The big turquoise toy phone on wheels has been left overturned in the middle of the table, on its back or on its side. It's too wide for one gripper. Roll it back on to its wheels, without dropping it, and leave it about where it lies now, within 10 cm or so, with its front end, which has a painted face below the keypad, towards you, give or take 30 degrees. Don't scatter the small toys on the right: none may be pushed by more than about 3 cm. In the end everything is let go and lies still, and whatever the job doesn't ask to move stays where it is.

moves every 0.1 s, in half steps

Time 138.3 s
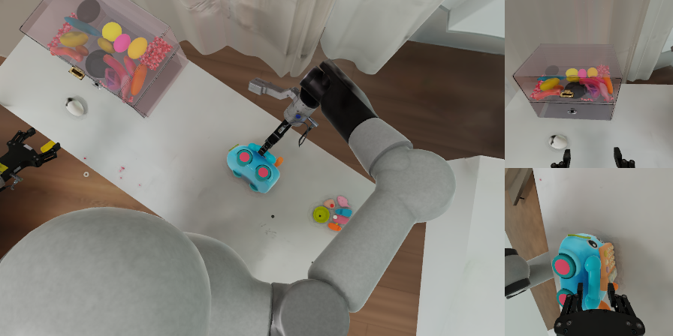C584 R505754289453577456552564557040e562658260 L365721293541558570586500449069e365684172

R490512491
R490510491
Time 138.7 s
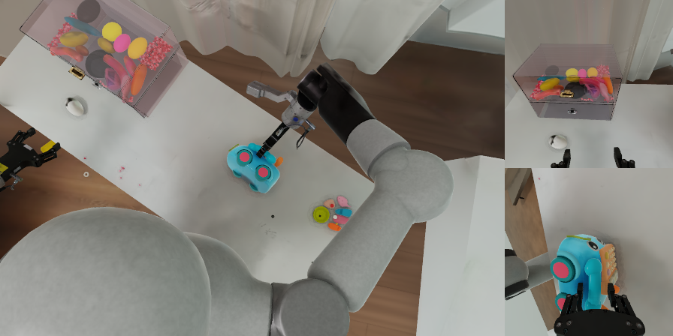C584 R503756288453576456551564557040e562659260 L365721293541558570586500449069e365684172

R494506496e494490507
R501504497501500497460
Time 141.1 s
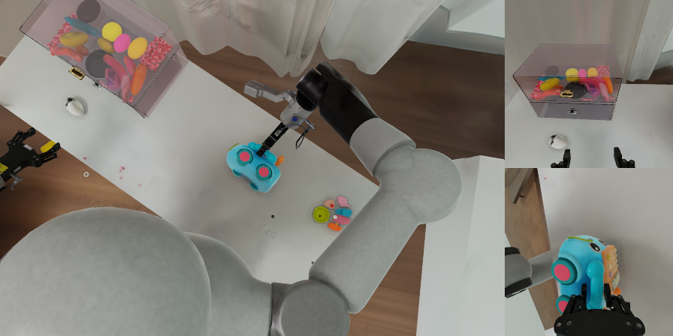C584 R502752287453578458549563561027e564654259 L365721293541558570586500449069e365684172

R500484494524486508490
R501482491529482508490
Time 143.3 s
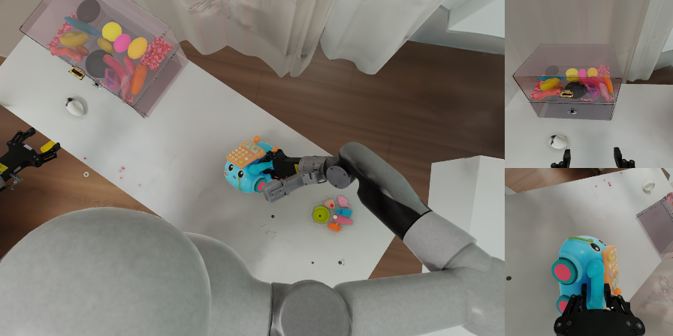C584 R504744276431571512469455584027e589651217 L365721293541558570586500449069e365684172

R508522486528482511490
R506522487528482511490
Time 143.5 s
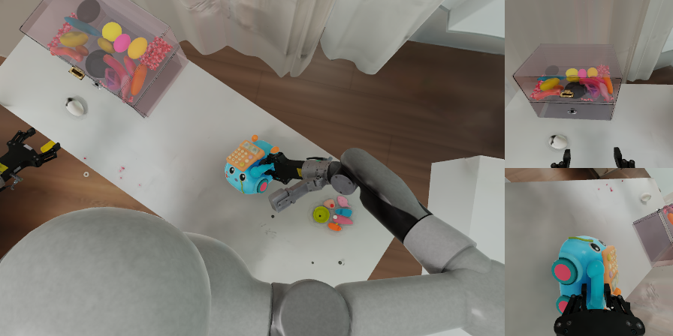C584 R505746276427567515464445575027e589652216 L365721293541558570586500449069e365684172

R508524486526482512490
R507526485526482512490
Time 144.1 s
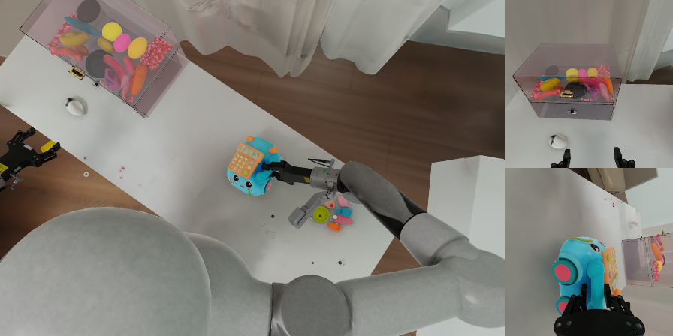C584 R507754274417553517459420544027e588657220 L365721293541558570586500449069e365684172

R502530489525482510490
R503530492525482510490
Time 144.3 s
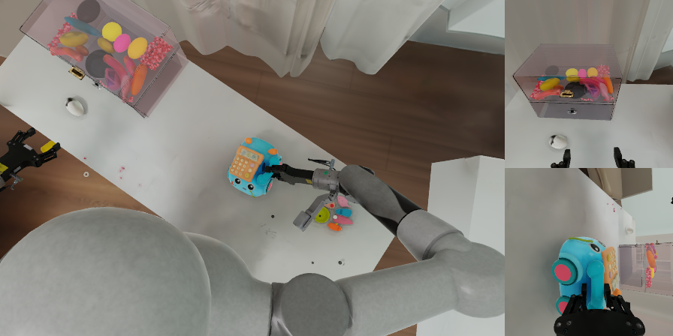C584 R508756273414548517458415532027e587659223 L365721293541558570586500449069e365684172

R500520494515488507490
R500522494513490506490e491528510
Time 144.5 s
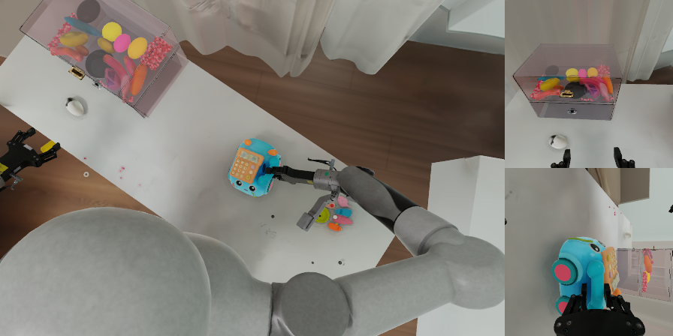C584 R508759273413546516458413525027e586662225 L365721293541558570586500449069e365684172

R499522496519488510490e488534513
R500518494509494507490
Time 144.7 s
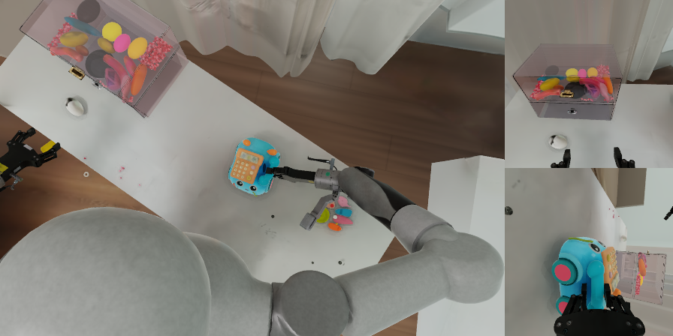C584 R509761273411543515460410518027e584665226 L365721293541558570586500449069e365684172

R496518491503494503490
R498518494506494504490
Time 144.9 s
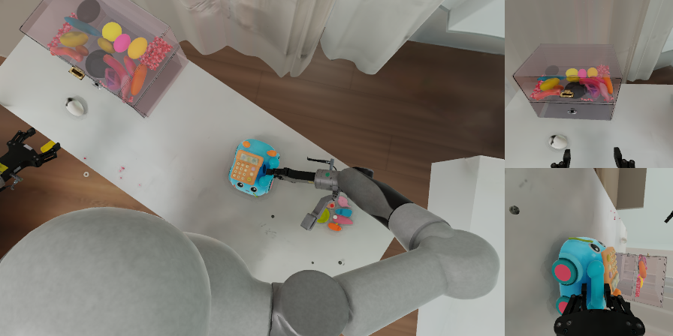C584 R509763273410542514460410516027e584666227 L365721293541558570586500449069e365684172

R496518495504496505490
R495516493
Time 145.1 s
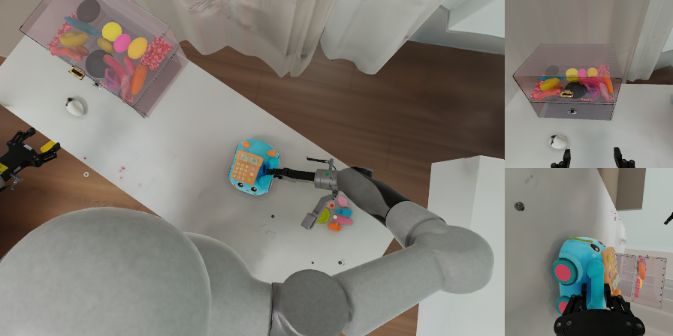C584 R509765273410541514461409514027e583668228 L365721293541558570586500449069e365684172

R495510493
R499508492
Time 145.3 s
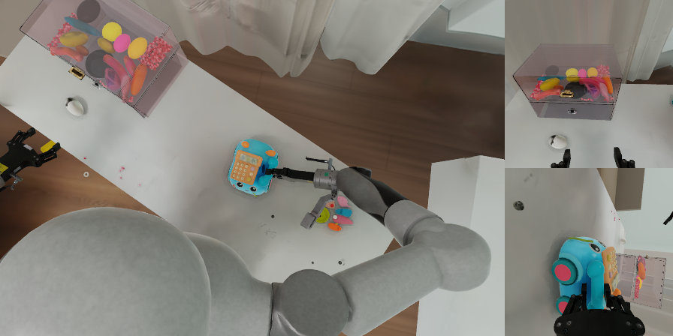C584 R508765273410540514461409514027e582668229 L365721293541558570586500449069e365684172

R501506491500500500517
R499506492500500500517
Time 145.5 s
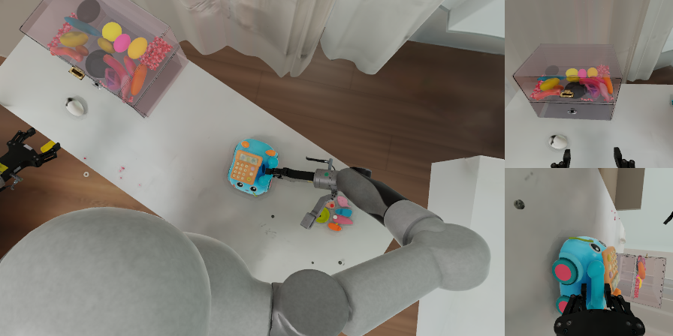C584 R508765273410540515461409513034e582669229 L365721293541558570586500449069e365684172

R499504492498498501514
R501504491
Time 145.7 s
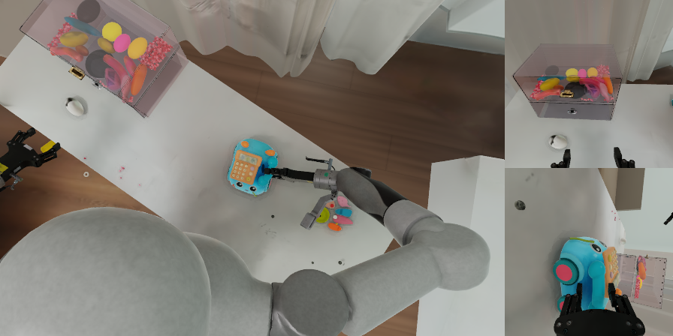C584 R508765273410540514461409514042e582669229 L365721293541558570586500449069e365684172

R499502492
R500502494
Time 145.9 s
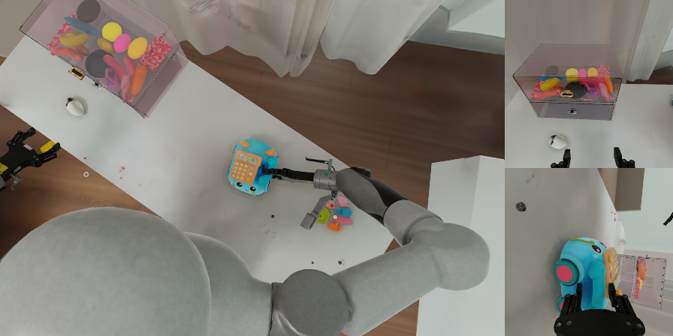C584 R508766273409540514462409514042e582669229 L365721293541558570586500449069e365684172

R500502496
R511498496
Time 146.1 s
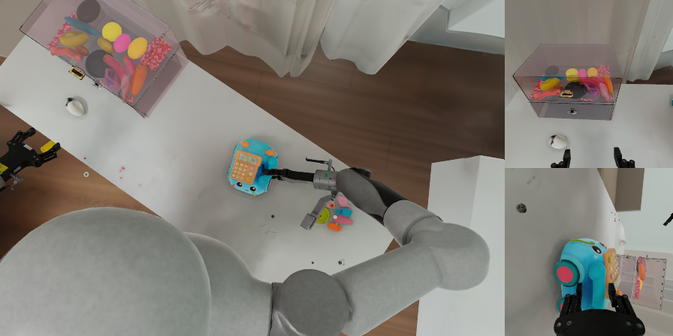C584 R508766272409540513462409514042e582669229 L365721293541558570586500449069e365684172

R521492494
R529490498
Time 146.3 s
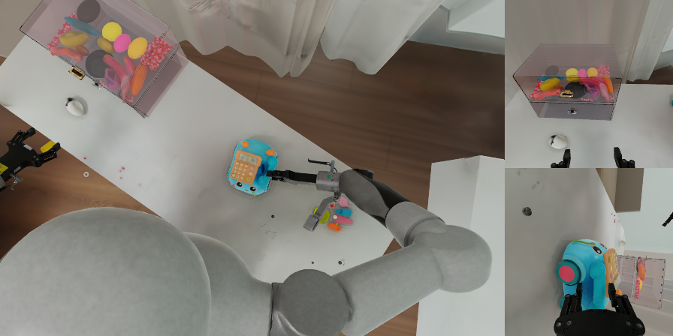C584 R510765271409540513462409514042e583668228 L365721293541558570586500449069e365684172

R529486502
R520490503
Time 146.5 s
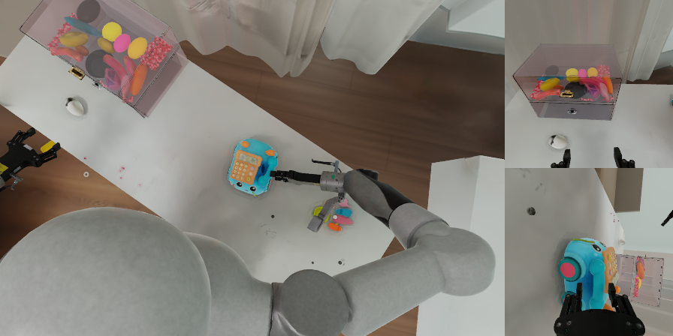C584 R513764271409540513462409514042e583667227 L365721293541558570586500449069e365684172

R519488499
R521486492
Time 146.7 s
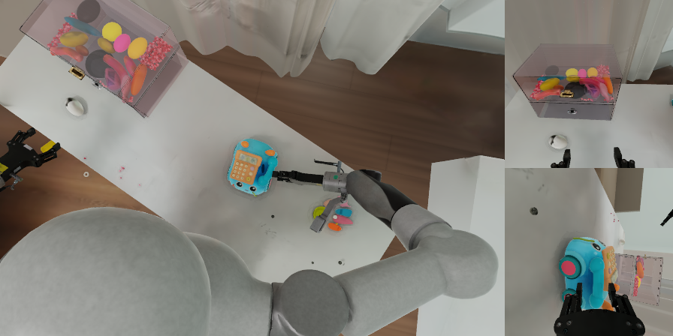C584 R515763270409540513462409514042e584666226 L365721293541558570586500449069e365684172

R527474481500502500527
R529462470500502500527
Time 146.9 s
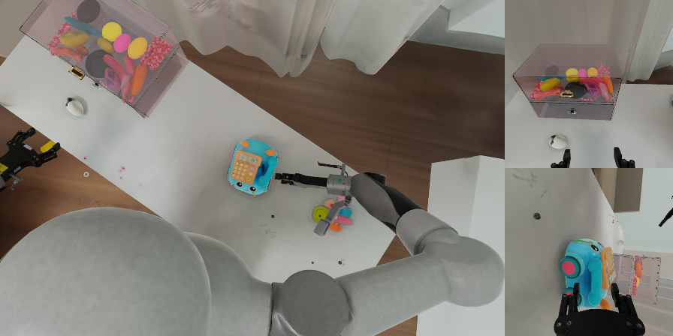C584 R517760268409540513462409514058e586663223 L365721293541558570586500449069e365684172

R530458467502502499517
R531458469
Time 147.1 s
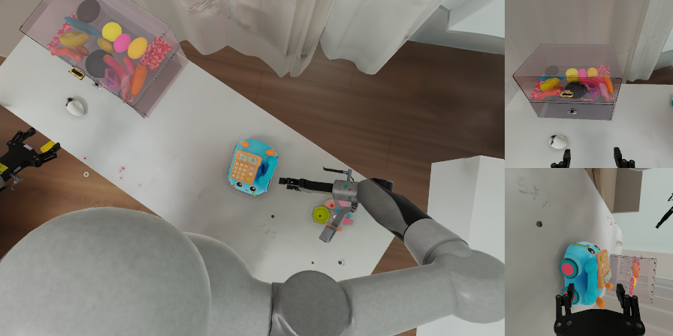C584 R520756264410541514461409514068e588660218 L365721293541558570586500449069e365684172

R520474484
R508490499
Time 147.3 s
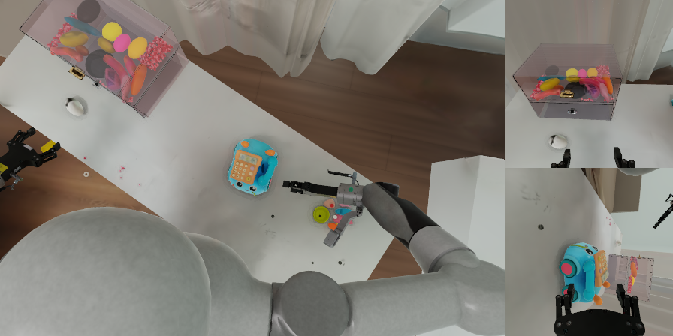C584 R522754262410541514461409514068e588658215 L365721293541558570586500449069e365684172

R499496503
hold
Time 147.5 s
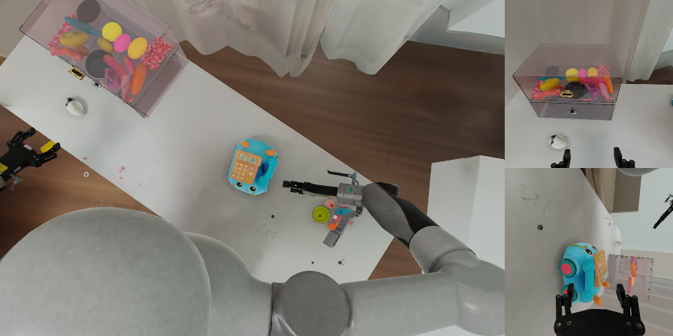C584 R522754262410541514461409514068e588658215 L365721293541558570586500449069e365684172

hold
hold
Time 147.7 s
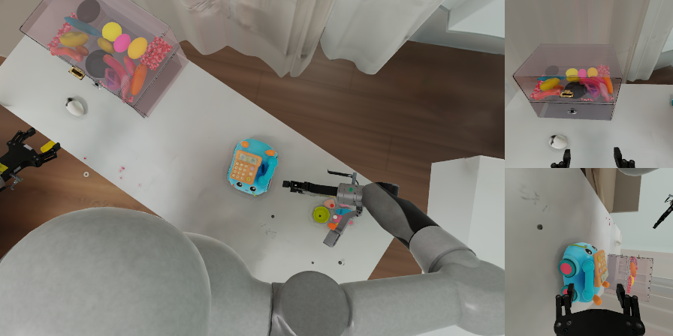C584 R522754262410540514461409514068e588658215 L365721293541558570586500449069e365684172

hold
hold
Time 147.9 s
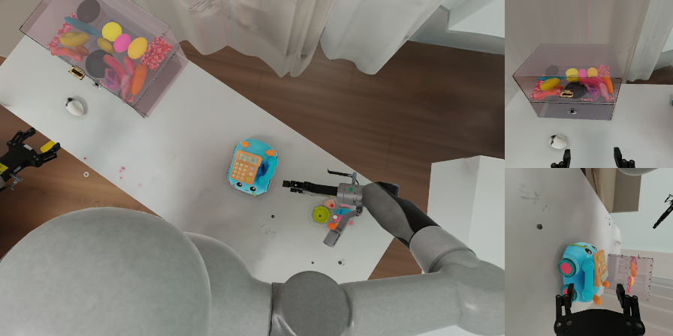C584 R522754263410540514461409514068e588658215 L365721293541558570586500449069e365684172

hold
hold
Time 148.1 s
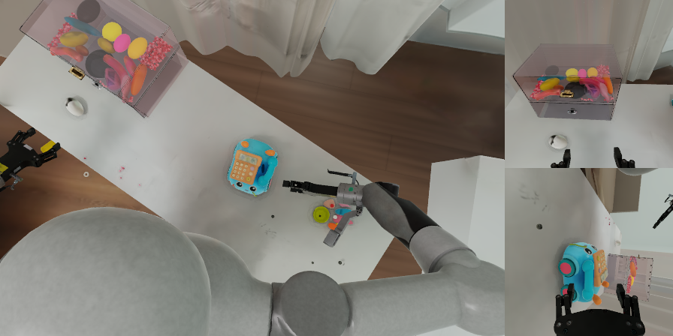C584 R522754263410540514461409514068e588658215 L365721293541558570586500449069e365684172

hold
hold
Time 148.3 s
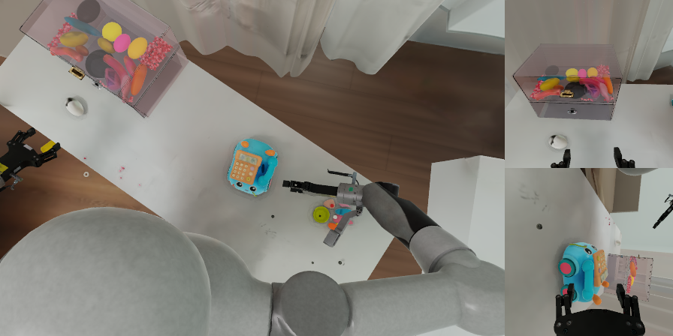C584 R522754263410540514461409514068e588658215 L365721293541558570586500449069e365684172

hold
hold
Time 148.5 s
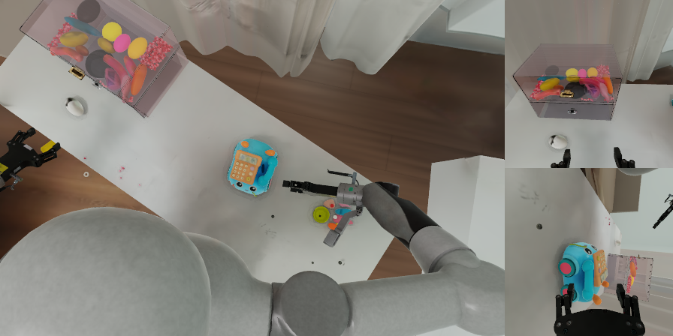C584 R522754263410540514461409514068e588658215 L365721293541558570586500449069e365684172

done
